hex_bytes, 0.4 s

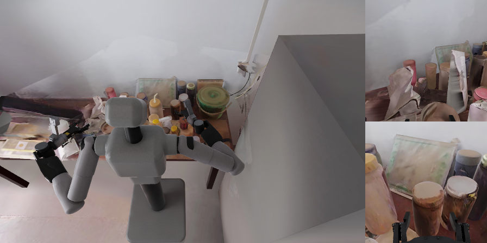R -15 1014 923, -47 30 83, 87 0 49, 69. L -638 952 739, 38 26 89, 92 -2 -39, 70. Camera 1179, 0 78 62, 100 0 0

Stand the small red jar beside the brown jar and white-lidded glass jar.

55E8455848646A77E6000800800800800800800000
